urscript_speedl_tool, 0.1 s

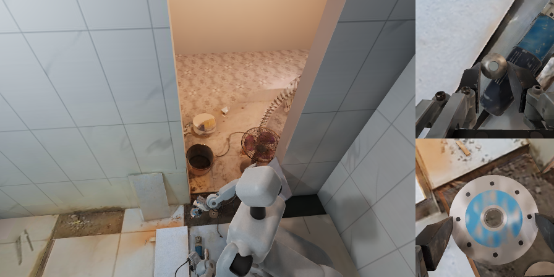R -93 1667 791, -44 89 14, 32 1 95, 83. L -100 1634 424, -29 89 35, 77 0 64, 27. Camera 1768, 0 72 70, 100 0 0

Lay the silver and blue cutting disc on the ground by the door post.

speedl(in_tool([0.015, 0.109, 0.090, 0.00, 0.00, 0.00]), a=5) # right
rq_move(78) # right
speedl(in_tool([0.000, 0.000, 0.000, 0.00, 0.00, 0.00]), a=5) # left
rq_move(225) # left
